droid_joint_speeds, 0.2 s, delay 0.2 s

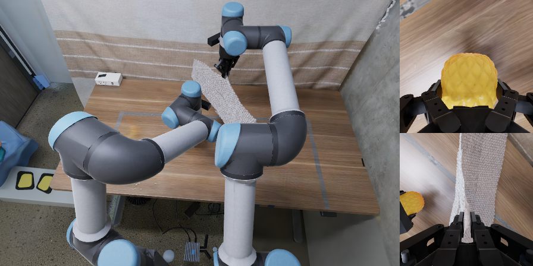R joints -177 -51 42 -81 -90 -39, 747 -73 310, 0 1 -100, 67 -74 0, 9. L joints -211 -67 101 -124 -90 -2, 578 62 93, 0 -1 -100, -48 -88 0, 73. Camera -88 -5 1046, 57 3 -82, 5 -100 0

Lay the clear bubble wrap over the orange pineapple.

[0.00, 0.00, 0.00, 0.00, 0.00, 0.00, 1.00, 0.00, 0.01, 0.01, -0.02, 0.00, 0.00, 0.61]
